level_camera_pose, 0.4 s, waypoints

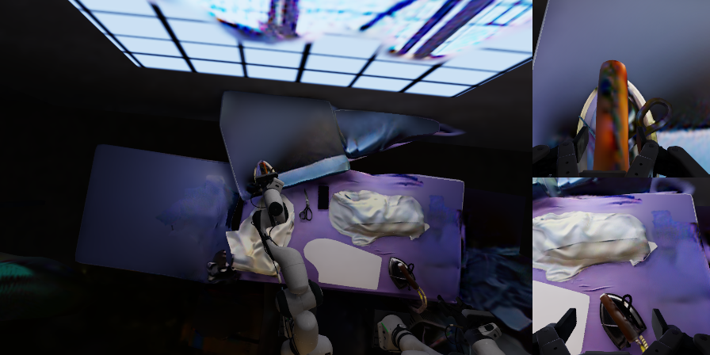R 902 1189 -530, 4 88 48, 99 2 -11, 89. L 0 1405 71, -13 87 47, 97 2 24, 62. Camera 1493, 0 100 5, 100 0 0
R725797118504588548599502489089 L500851268487587547597502524062

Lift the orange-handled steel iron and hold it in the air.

L500853269487587547597501524062
